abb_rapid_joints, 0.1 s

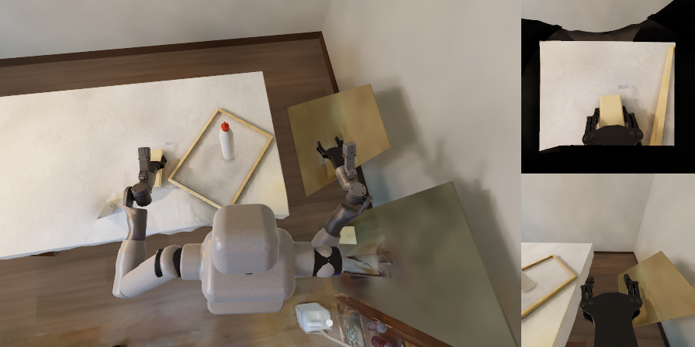R joints -2 7 35 -125 -8 47 54, 469 -328 203, 94 24 -26, 25 -97 2, 72. L joints 20 41 -15 -112 -49 40 8, 456 416 25, 82 4 -56, 5 -100 0, 54. Camera -3 9 1218, 31 -6 -95, -1 -100 6
T_ROB_R: MoveAbsJ [-2.1,6.9,35.1,-125.2,-8.2,47.2,54.3], vmax, fine, tool0;
T_ROB_R: g_MoveTo 72.4;
T_ROB_L: MoveAbsJ [20.4,41.4,-15.3,-112.5,-48.8,40.3,7.6], vmax, fine, tool0;
T_ROB_L: g_MoveTo 54.0;

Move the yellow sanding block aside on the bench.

T_ROB_L: MoveAbsJ [20.6,41.3,-14.3,-111.5,-48.1,38.8,7.2], vmax, fine, tool0;
T_ROB_L: g_MoveTo 32.3;
